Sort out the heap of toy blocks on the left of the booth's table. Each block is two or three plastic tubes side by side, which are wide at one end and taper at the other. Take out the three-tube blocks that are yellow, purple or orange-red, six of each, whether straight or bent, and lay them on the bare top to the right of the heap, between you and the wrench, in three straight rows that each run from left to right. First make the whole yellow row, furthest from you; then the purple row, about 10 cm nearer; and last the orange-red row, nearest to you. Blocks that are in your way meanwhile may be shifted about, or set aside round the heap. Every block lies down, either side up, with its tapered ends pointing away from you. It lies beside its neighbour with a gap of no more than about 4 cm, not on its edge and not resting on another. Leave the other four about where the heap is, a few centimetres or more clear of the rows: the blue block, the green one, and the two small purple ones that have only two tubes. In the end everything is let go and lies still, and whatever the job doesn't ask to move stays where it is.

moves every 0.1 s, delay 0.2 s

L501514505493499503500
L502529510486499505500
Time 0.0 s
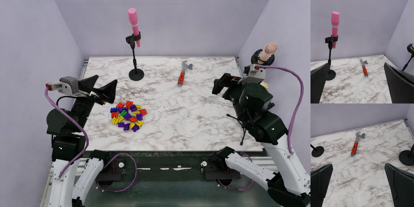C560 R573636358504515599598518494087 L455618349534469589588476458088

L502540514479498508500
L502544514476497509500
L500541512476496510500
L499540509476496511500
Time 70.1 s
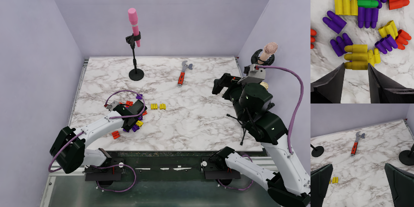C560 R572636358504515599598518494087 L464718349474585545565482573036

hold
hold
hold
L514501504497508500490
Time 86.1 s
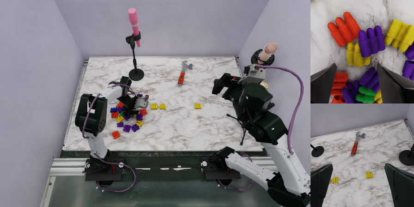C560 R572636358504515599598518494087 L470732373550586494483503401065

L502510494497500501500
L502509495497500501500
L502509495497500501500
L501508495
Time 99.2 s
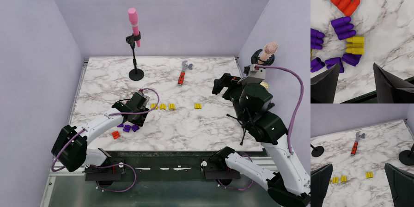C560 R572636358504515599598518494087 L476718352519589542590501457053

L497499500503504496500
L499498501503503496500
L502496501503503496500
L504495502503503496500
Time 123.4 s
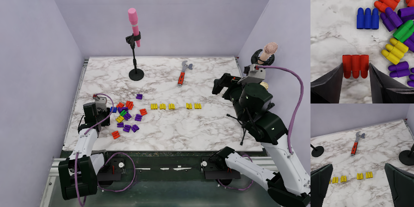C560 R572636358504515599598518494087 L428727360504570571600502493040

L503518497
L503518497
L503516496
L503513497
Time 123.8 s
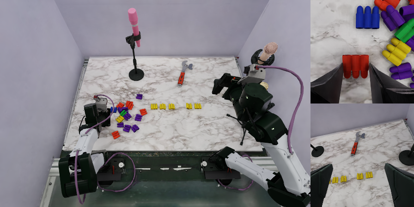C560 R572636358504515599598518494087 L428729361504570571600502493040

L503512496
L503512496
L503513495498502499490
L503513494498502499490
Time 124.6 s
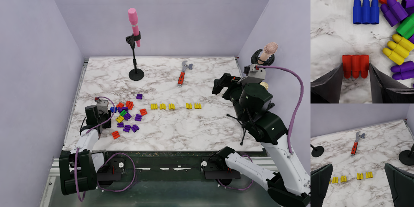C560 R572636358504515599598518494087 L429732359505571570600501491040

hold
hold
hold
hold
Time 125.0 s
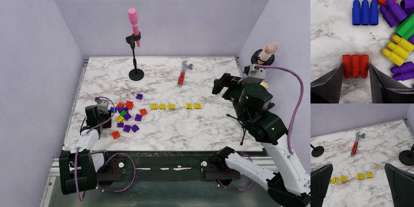C560 R572636358504515599598518494087 L429732360506570571600501491040

L500500499499500500517
L500500499499500500517
L500500499499500500515
hold
L499492501
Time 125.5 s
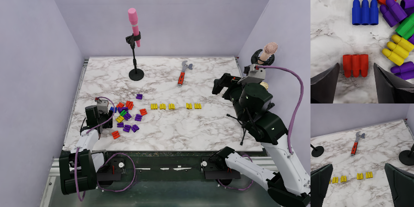C560 R572636358504515599598518494087 L429732360506570571600501491055

L499485502
L500472502
L502459503
L509460503499507503500
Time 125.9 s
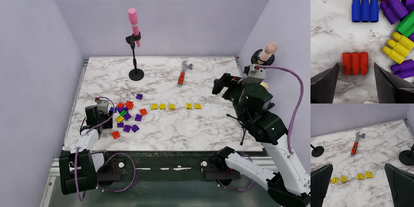C560 R572636358504515599598518494087 L429731359506572569600500491055

L516470500493513505500
L522485497488519506500
L524493495485521507500
L523497494486522507500
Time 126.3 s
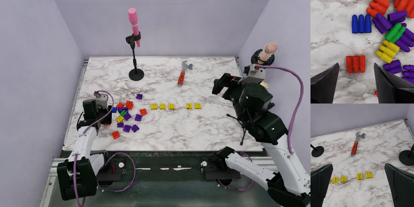C560 R572636358504515599598518494087 L432720362510572568598503482055

L524496496487523506500
L524496498489523505500
L522496499491522504500
L519496499493519502500
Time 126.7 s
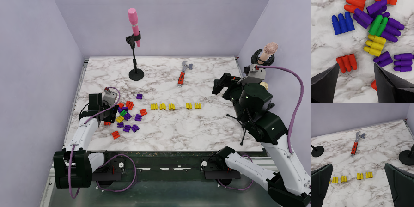C560 R572636358504515599598518494087 L438720362518581555592506461055

L516498499495516501500
L514499500496513501500
L513501501496512500500
L513501502497511500500
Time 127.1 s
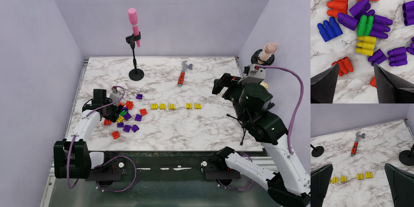C560 R572636358504515599598518494087 L442721362524585547585505448055

L512500503497511500500
L512498502498510500500
L510496502499507499500
L508495501500505499500
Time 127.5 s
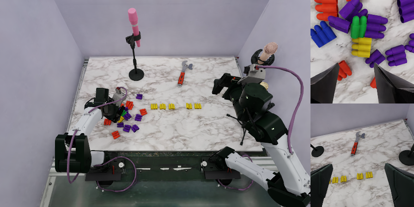C560 R572636358504515599598518494087 L444723362527587542580504440055

L506494501500503499500
L506494501500503499500
L506494501
L506494501
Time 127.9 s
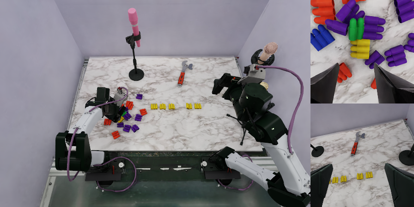C560 R572636358504515599598518494087 L444723362528587541579504439055

L505495500
L503497500
L502500498
hold
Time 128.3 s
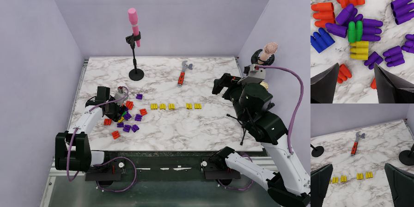C560 R572636358504515599598518494087 L446721363529586541578504437055

hold
hold
hold
hold
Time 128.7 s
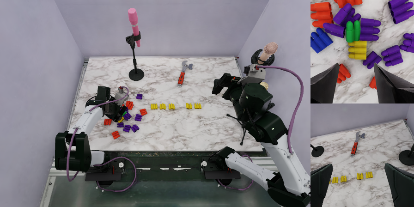C560 R572636358504515599598518494087 L446721362530587540577503437055

L499509504499500499500
L498517506
L498516507499500498500
L499516507
L500515506
L499514504
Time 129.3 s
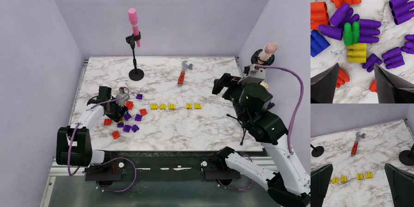C560 R572636358504515599598518494087 L447725363531588537577500436055

L498514501
L497510500
L497508500
L498507499
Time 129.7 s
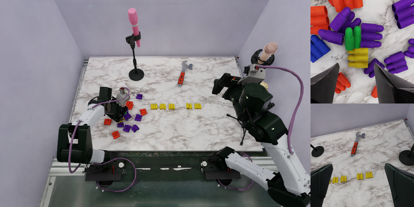C560 R572636358504515599598518494087 L447727365531587538576501436055

L498507498
L498509498
L498511498
L499513499
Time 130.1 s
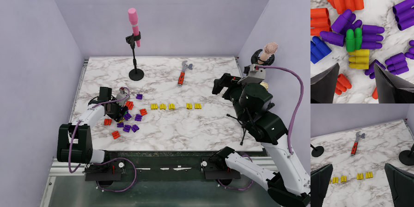C560 R572636358504515599598518494087 L447727365532586539576501436055

L499513500
L499513501
L499513501
L499512501
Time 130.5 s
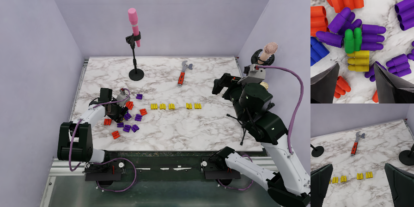C560 R572636358504515599598518494087 L447730365532587538576501436055

L499510501
L499508501
L499506501
L499505500
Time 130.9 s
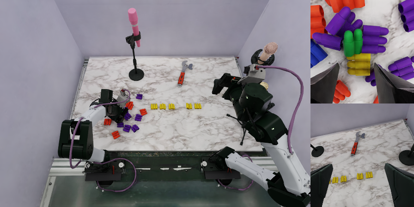C560 R572636358504515599598518494087 L447733365532587538576501436055

L498504498
L498504498
L498504497
L499503498
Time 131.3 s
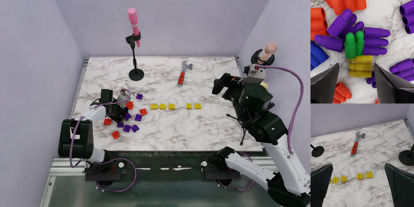C560 R572636358504515599598518494087 L447733366532586539576501436055

L499502499
hold
hold
hold
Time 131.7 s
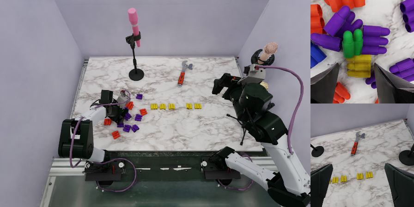C560 R572636358504515599598518494087 L447734365532587539576501436055

hold
L500500500500500500466
L500500500500500500466
L500500500500500500475
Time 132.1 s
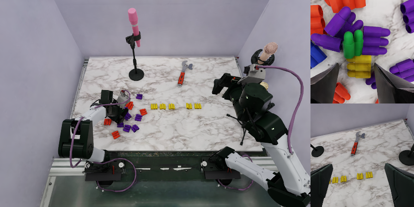C560 R572636358504515599598518494087 L447734365532586539577501436046

L500500499499500500486
L500500499499500500486
L500500499499500500486
L500496499
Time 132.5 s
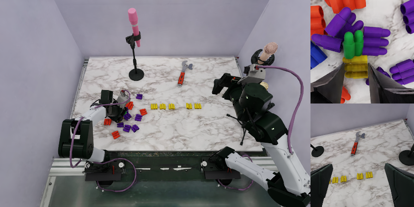C560 R572636358504515599598518494087 L447734365532586539577501436036

L499492498
L499485498
L499478498
L505465501500501500490
L511454505502503500490
L525458509503506500490
L537469508501509501490
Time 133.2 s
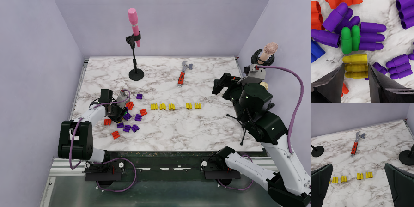C560 R572636358504515599598518494087 L447729365532587537577499436036

L545481505499510502490
L530489503498506502490
L528494506498505502490
L529496508499506502490
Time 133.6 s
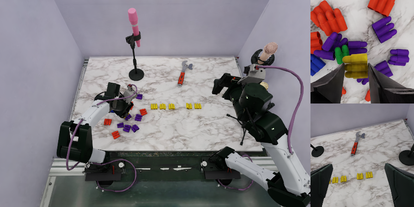C560 R572636358504515599598518494087 L461721367537586534568500427036

L539494513500509502490
L532493511501508502490
L532492512502507501490
L532493512502507501490
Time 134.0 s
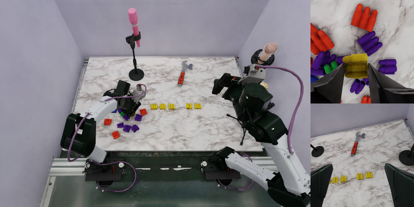C560 R572636358504515599598518494087 L472722369539588528561498421036

L541493514502510501490
L534494511502509501490
L534493511502509500490
L534493511502509500490
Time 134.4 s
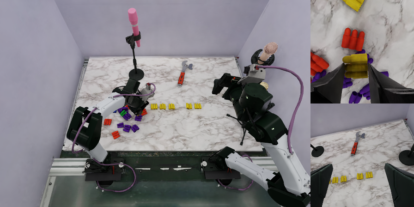C560 R572636358504515599598518494087 L482722371541588525554498416036

L544492514502512499490
L536493509502511500490
L535494507501511499490
L536493507501512499490
